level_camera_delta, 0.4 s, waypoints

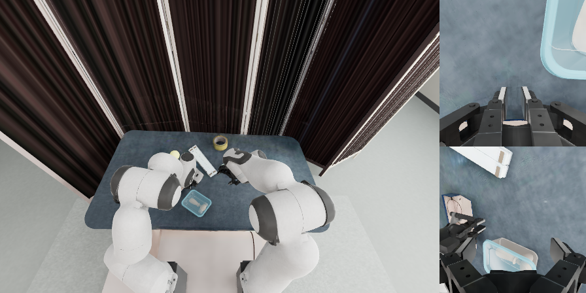R 27 957 582, -55 83 12, 73 55 -41, 85. L -196 1092 610, -8 100 3, -49 -1 -87, 17. Camera 1127, 0 75 66, 100 0 0

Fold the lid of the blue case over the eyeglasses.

R500500500500500500499 L480490513500500499500
